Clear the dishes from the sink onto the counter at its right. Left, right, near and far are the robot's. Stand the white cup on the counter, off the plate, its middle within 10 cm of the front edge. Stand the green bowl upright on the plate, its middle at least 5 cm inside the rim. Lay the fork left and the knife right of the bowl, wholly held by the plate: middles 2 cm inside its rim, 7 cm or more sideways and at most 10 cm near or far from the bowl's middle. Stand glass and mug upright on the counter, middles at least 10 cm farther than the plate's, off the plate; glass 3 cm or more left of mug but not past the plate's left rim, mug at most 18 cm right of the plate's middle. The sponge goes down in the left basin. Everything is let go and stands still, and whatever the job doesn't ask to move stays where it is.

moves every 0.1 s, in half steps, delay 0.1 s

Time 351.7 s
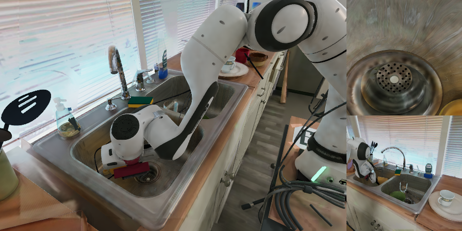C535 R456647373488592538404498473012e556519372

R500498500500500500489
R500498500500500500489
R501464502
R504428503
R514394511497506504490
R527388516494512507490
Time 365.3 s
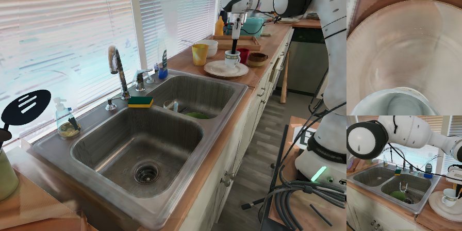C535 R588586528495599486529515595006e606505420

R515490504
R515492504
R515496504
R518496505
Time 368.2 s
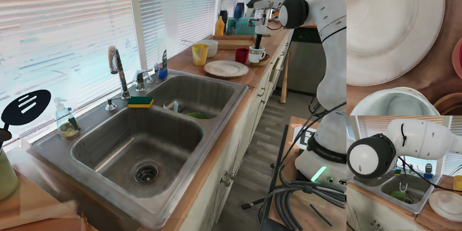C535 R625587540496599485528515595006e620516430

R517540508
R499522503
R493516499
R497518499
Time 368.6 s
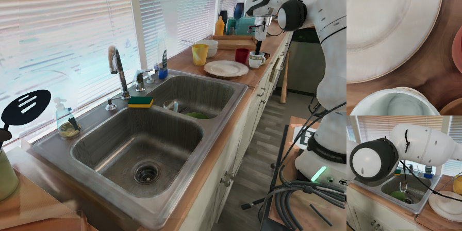C535 R627592540496599486528515595006e620517431

R500516500500502500524
R500516500500500500524
R501518502500500500517
R502520504
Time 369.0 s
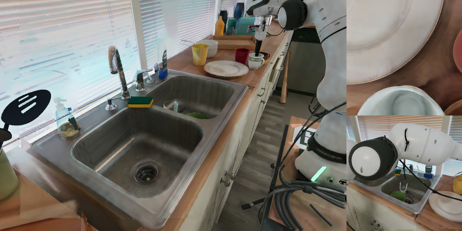C535 R627592540495599486528515595028e620517431

R502520504
R502520504
R502520504
R503496505
R504470509
R489440501503506501500
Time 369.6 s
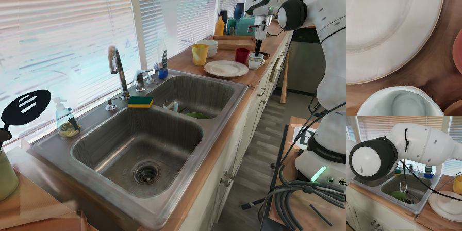C535 R627590541496599486528515595029e619515430

R472422487507512506500
R449436467511518508500
R441454455512520512500
R449472458511518510500
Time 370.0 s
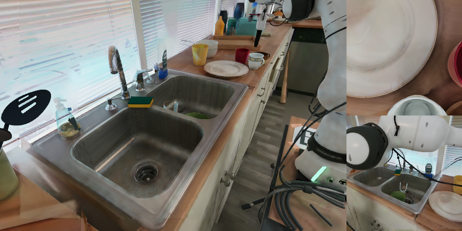C535 R618575536489599493538511592029e618506423

R461476468510514506500
R482490486505508502500
R494504496
R505510502
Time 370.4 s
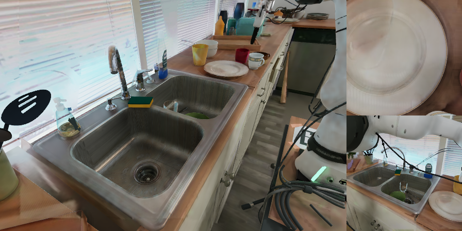C535 R613571532486599498544508590029e616497414

R504506503
hold
hold
R488506499e497498499
R457520494500502500500e490496494
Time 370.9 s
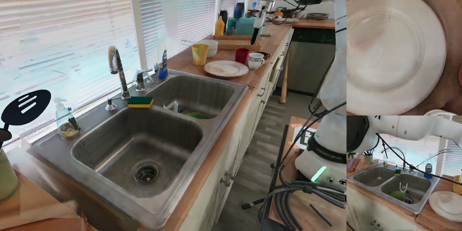C535 R613572532486599498544508590029e615497413

R412538486500506500500e478492486
R370554473501510497500e467488476
R339566454503510496500e461484468
R317572431503510496500e460482461
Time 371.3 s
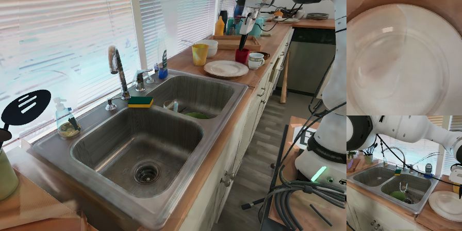C535 R587582527486599499548508587029e610495410

R304574409504510498500e459480455
R300574384506508499500e462480452
R303572358507506501500e464480446
R316568339507504501500e470480446
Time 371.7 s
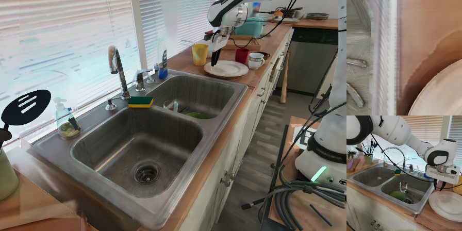C535 R544598502486599503553505585029e601492401

R339558331506504504500e475482448
R365550331507502506500e481484451
R394540340505500506500e488484455
R422530362503500507500e493488461
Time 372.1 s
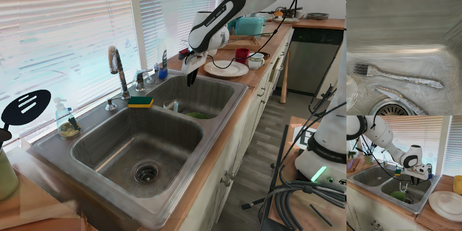C535 R513609466483598506553504585029e596489391

R450520398e496492473
R475510443e499494485
R494502483e502498495
hold
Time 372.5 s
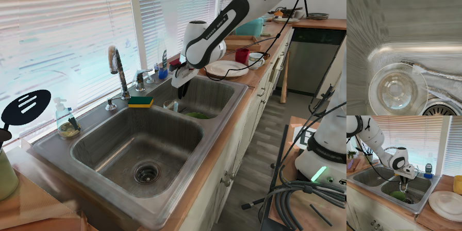C535 R506612452481598507553504585029e595487386

R504500503
hold
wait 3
R480520509
R460540519
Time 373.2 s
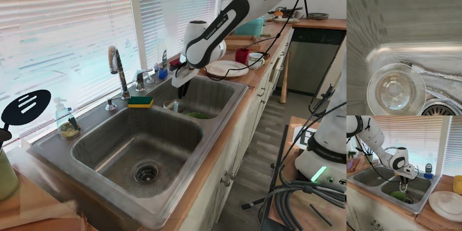C535 R505612452481598507553504585029e594489388

R458542520
R469550514
R480552509
R482546509
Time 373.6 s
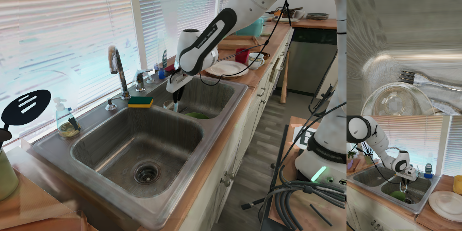C535 R499622455481598507553504585029e587494392

R486532507
R493510503
R498502501501500502471
R498506501500500500471
